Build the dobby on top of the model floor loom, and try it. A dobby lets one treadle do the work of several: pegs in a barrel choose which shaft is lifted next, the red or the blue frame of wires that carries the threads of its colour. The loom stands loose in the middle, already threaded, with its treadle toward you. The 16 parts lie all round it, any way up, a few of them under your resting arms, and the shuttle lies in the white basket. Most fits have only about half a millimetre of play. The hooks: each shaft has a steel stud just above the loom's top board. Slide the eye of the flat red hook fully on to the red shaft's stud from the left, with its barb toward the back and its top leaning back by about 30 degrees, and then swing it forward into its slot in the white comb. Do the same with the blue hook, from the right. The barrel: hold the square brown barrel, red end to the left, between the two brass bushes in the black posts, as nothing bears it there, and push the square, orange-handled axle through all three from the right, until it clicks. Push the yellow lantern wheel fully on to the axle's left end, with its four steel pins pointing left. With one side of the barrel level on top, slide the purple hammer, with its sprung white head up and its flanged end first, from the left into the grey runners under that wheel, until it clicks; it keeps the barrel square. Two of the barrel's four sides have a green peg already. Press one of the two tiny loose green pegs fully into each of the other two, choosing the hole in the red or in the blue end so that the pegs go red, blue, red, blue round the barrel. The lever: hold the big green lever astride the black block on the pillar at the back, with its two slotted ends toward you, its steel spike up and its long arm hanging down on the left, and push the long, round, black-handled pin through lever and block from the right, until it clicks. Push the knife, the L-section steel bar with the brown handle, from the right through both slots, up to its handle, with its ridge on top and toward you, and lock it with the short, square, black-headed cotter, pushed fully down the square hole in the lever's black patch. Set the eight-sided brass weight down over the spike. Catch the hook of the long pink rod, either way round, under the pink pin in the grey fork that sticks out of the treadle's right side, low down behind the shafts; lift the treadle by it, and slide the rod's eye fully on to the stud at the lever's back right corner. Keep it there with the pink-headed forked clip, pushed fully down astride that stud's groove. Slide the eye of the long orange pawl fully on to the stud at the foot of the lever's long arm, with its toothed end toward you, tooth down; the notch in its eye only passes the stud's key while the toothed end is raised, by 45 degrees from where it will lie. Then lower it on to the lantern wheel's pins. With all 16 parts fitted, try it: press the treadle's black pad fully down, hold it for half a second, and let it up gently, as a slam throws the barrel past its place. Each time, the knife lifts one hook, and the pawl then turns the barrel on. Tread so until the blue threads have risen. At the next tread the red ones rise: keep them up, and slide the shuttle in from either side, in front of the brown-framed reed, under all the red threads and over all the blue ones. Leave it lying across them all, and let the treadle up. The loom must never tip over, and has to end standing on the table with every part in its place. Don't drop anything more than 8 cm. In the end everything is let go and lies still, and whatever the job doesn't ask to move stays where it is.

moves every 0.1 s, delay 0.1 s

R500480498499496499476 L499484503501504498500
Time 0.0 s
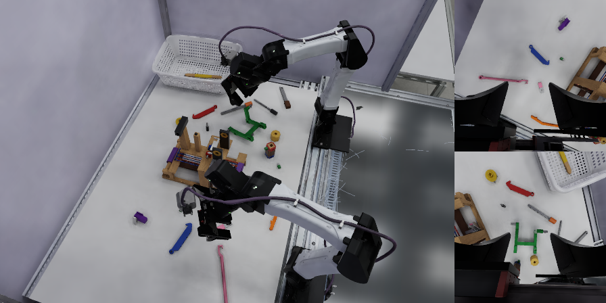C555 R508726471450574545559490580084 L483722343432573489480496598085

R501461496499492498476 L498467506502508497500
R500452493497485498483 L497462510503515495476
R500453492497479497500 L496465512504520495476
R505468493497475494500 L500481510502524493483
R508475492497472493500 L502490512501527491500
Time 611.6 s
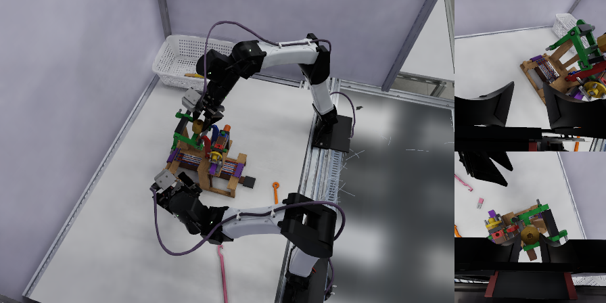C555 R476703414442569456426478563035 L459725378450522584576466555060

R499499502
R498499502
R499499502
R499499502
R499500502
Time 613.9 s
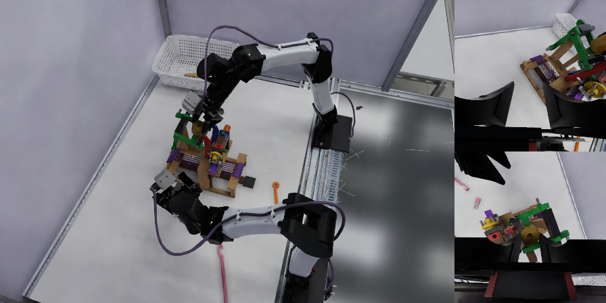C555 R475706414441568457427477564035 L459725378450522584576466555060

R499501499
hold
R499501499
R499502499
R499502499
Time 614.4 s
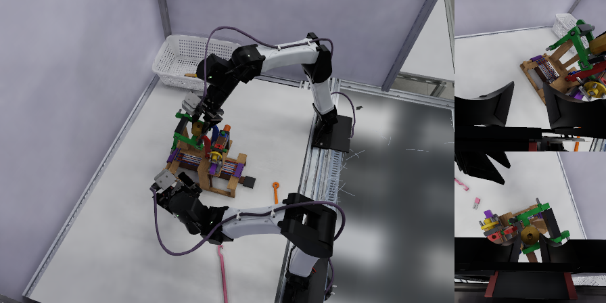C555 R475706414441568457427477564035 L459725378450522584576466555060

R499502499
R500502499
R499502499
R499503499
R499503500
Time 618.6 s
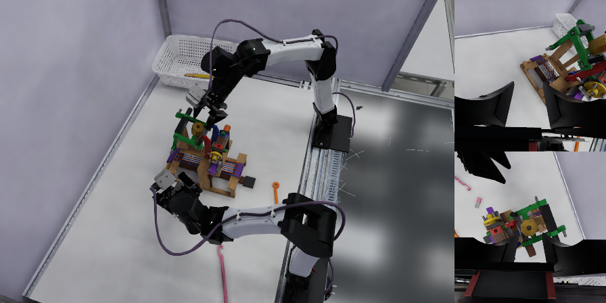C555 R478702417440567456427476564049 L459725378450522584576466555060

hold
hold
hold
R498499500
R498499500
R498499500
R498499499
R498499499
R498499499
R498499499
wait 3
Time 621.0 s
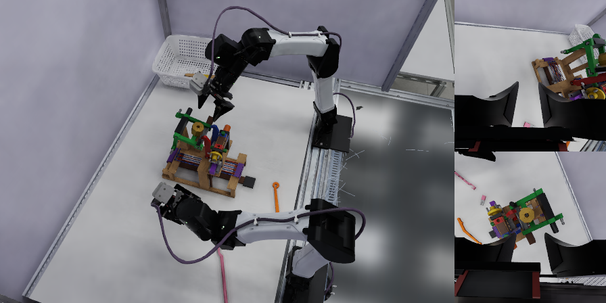C555 R482697423441568456430484570060 L459723364432530567555460573041

R528503513484515480500 L506522461500473481500
R526506511483515479500 L507522461500472482500
R524507510483515479500 L509524461500472482500
R523508510483515479500 L510524462500472482500
R522511509483515478500 L511524463500472482500
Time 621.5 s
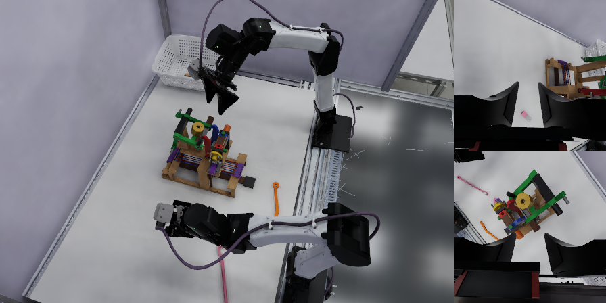C555 R488698430447571454442509581060 L461726352422543546524453585041

R522513509484515477500 L512525463501472482500
R522518509484514476500 L514526464501471482500
R521522509484514475500 L516526465500471482500
R520526510483514474500 L517526466500471483500
R519528510483514474500 L518525467500471484500
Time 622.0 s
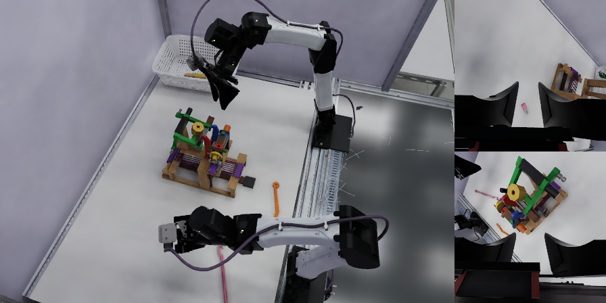C555 R491700436452572450461533586060 L466731342421556523491451587041

R518529511483513474500 L519524468500471484500
R518531511482513474500 L520524469499471484500
R518533513481512474500 L521524470499471484500
R518536514481512474500 L522521470498470485500
R519538518479512475500 L521518471498470487500
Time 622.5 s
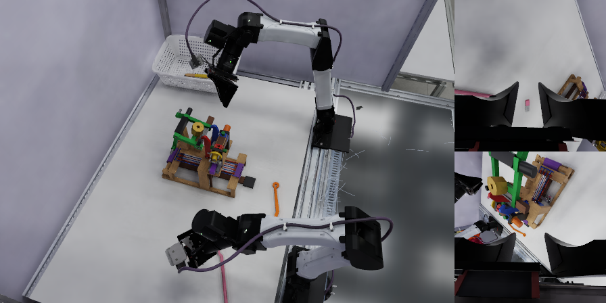C555 R495708443459573444485555582060 L472738332428569499457456578041

R520541519478512477500 L521514472497470488500
R517532511482508482500 L515508479497478491500
R510519502488504489500 L514506479497477492500
R504506494492501495500 L514505478496476492500
R504505489494499496500 L516506476496473490500
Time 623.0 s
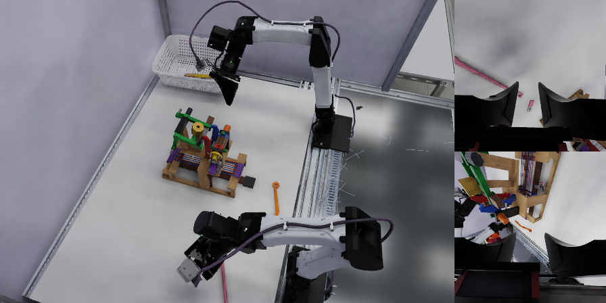C555 R499718452464570438507568573060 L478742325440577480432463563041

R505506491495500495500 L518508475495472488500
R506507491495500494500 L520510473494471487500
R506507492496500494500 L522511472494471487500
R504505494497500496500 L524511472494470486500
R503504497498500497500 L524511472493470486500
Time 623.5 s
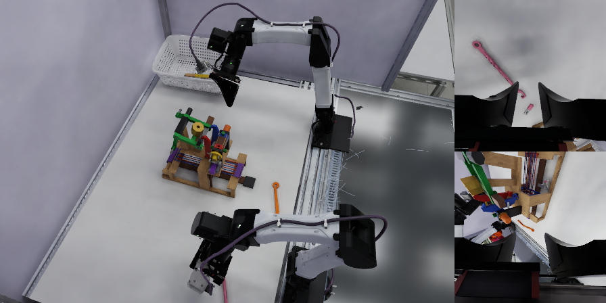C555 R499718450466568435508571570060 L483744319457583464413472541041

R502503499 L524511472494471485500
R501502501 L526512470494471485500
L527515468495471484500
L528517468495471484500
L522513475495479487500
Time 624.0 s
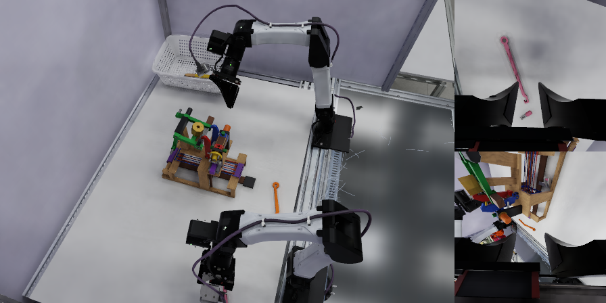C555 R500719450467568434509572569060 L489749312482587454402486512041

L519513478496485489500
L515512481496490492500
L514515481496492492500
L515518483496493491500
L516519485497495491500
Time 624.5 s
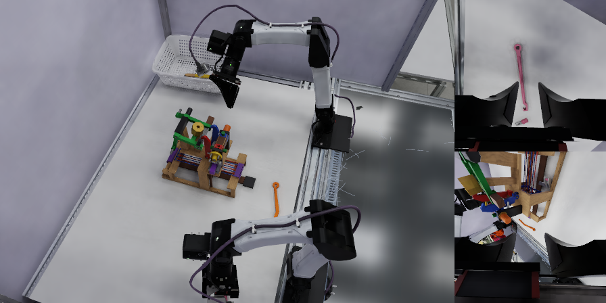C555 R500719450467568434509572569060 L492752307494588452400491496041

L515517486497495492500
L514516487497496492500
L514515488497496492500
L514516489497496492500
L514515489497497492500
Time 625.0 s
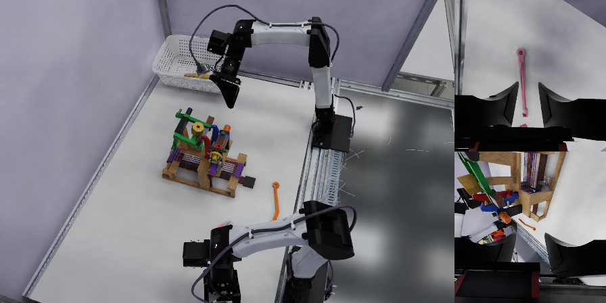C555 R500719450468568434510572569060 L494756304498588452401493492041

L514512491498498492500
L513510492498498492500
L513508493498499492500
L513509494498499491500
L513509495498499491500
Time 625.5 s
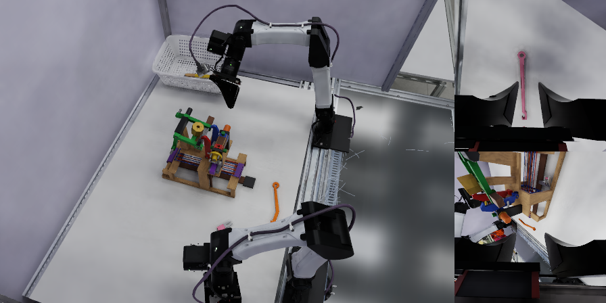C555 R500719450468568434510572569060 L494757303498588452401493490041

L514508495498499491500
L512506495498500493500
L510503496498500495500
L508501496498500496500
L506500497498500497500
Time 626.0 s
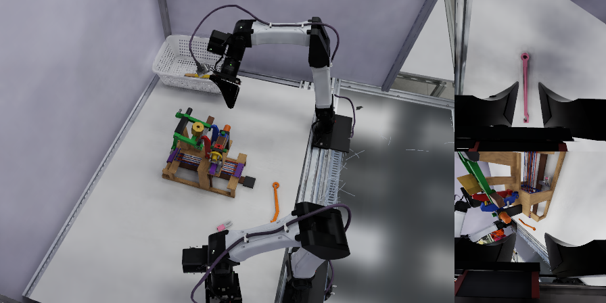C555 R500719450468568434510572569060 L496759302503588452401497490041

L503500497
L501499498
L500500499
hold
hold
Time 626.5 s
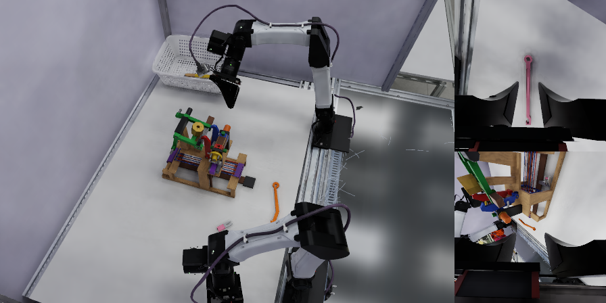C555 R500719450468568434510572569060 L497759301505587451401500490041

hold
L501504498
L502508495
L502512493
L499512493500499502500
L495509495499500503500
L493508496499500504500
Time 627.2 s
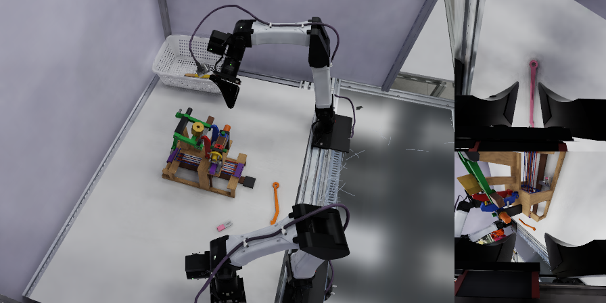C555 R500719450468568434510572569060 L500762299508587451401503488041

L492507496500501504500
L493506496500500503500
L493506495
L494506496
L494506497500501503500
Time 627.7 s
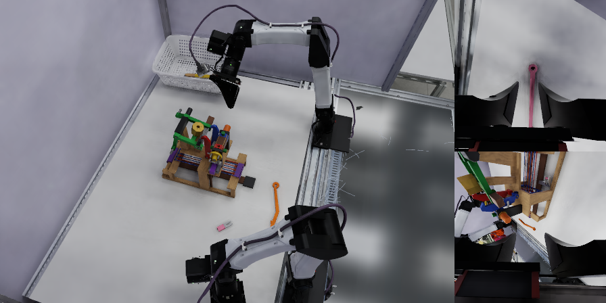C555 R500719450468568434510572569060 L500765298508586450401502488041

L495505497500501503500
L494504498500501503500
L494502499
L494501499
L494500500
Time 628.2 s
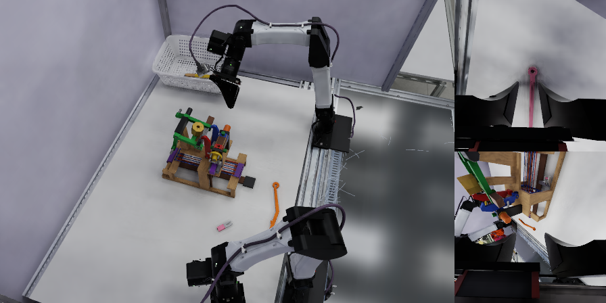C555 R500719450468568434510572569060 L500767297507587450401502489041

L495500500
L495500500
L496500500
L497500500
hold
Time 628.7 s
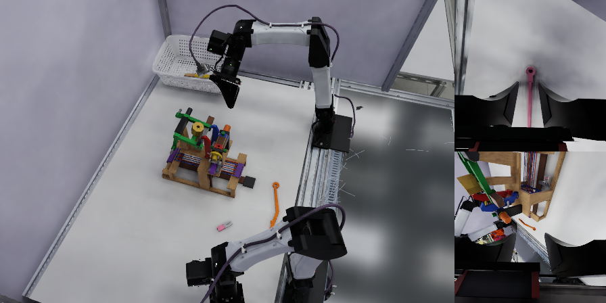C555 R500719450468568434510572569060 L499767297506587450401500489041

hold
hold
L500500500500500500460
L500500500500500500460
L500500500500500500475
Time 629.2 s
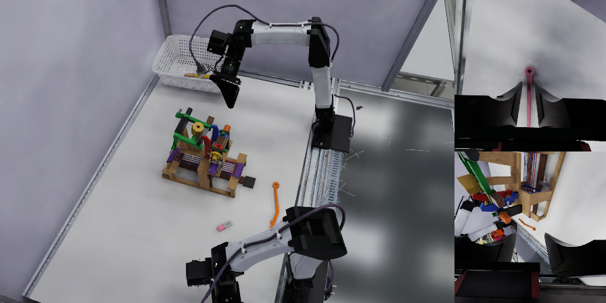C555 R500719450468568434510572569060 L498767297505587450401500489018

L500500500500500500492
L500500500500500500492
L500500500500500500492
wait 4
R495493496497501507477 L500496501
R491486492494502514477 L500493503
R488478487491502521483 L500486504
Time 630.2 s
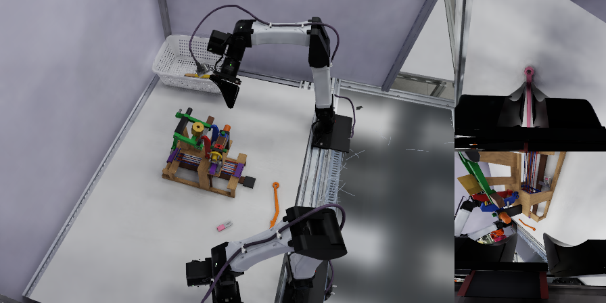C555 R499719450467567434508572569046 L498767297505587450401500489009

R488469482488502524500 L498480504
R486460481486500528500 L492470509501502503492
R485458480485499529500 L484461512501504506492
R487459479484496528500 L477455522503509511492
R489458478485494527500 L473454531505513513492
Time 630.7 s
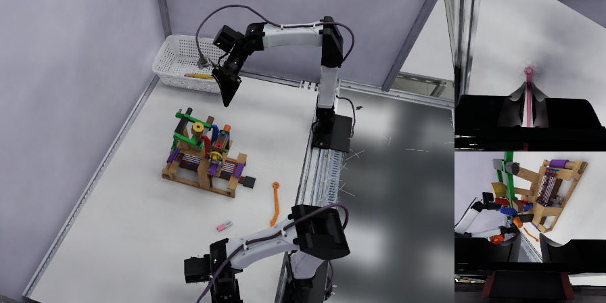C555 R496712446450549429490578561037 L497761298504587450400500491009

R492455476485492527500 L473456538507517514492
R497454474486490528500 L473457543509519515492
R502453472488487527500 L475460546510521515492
R505453472489486527500 L476460547510522515492
R507453470491484527500 L477460548510523516492
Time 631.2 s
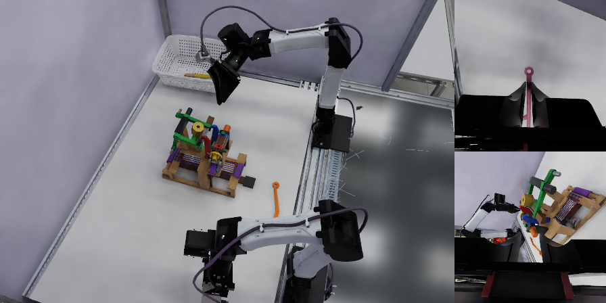C555 R492701439445524420464580548037 L488747310481588456402484511010

R511457468492483526500 L476459549511524517492
R511460461493483525500 L477460548511523517492
R510464456494483523500 L477459547511523518492
R509473463496486518500 L479464540509519515492
R503483462497490512500 L482465537509518515492
